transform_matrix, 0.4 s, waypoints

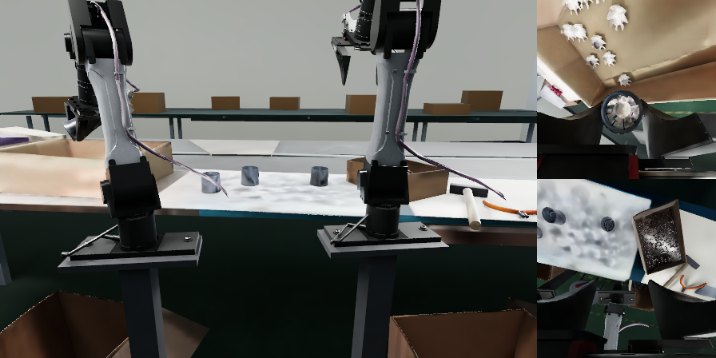R 269 -271 307, 47 1 -88, 3 -100 0, 87. L 393 482 168, 33 22 -92, -70 -59 -39, 54. Camera -565 52 286, 96 -10 -27, -11 -99 0
right matrix: 0.882 0.029 0.470 0.269 0.025 -1.000 0.015 -0.271 0.470 -0.001 -0.883 0.307; gripper: 0.087
left matrix: 0.632 -0.702 0.328 0.393 -0.774 -0.593 0.223 0.482 0.038 -0.395 -0.918 0.168; gripper: 0.054

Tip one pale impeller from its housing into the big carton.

right matrix: 0.882 0.029 0.471 0.269 0.025 -1.000 0.015 -0.271 0.471 -0.001 -0.882 0.307
left matrix: 0.412 -0.897 -0.157 0.367 -0.374 -0.324 0.869 0.507 -0.831 -0.300 -0.469 0.171; gripper: 0.044
